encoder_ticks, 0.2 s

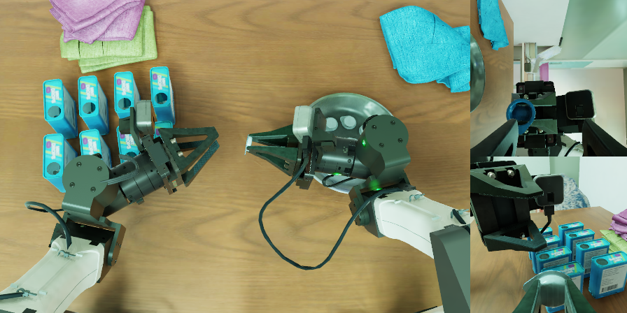R joints 16 95 31 62 -66 -1, 294 -11 209, 16 99 -3, 99 -16 -3, 16. L joints -13 76 18 59 48 -90, 289 58 234, 49 -87 2, -3 0 100, 44. Camera 28 38 915, 33 -2 -94, 0 -100 2
2228,3127,2395,2749,1302,2039,16,1896,2909,2255,2719,2596,1026,44

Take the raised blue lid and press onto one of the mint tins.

2241,3117,2406,2753,1278,2063,7,1892,2922,2241,2722,2587,1015,43
